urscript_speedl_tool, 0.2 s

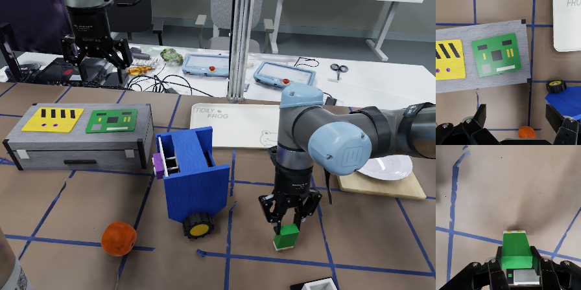R 182 566 373, 5 97 -25, 98 0 21, 45. L -265 345 627, 0 100 0, 100 0 -6, 88. Camera 642, 3 65 76, 100 -4 0

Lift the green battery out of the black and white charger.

speedl(in_tool([0.002, -0.004, 0.011, 0.00, 0.00, 0.00]), a=5) # right
rq_move(241) # right
speedl(in_tool([0.000, 0.000, 0.000, 0.00, 0.00, 0.00]), a=5) # left
rq_move(0) # left
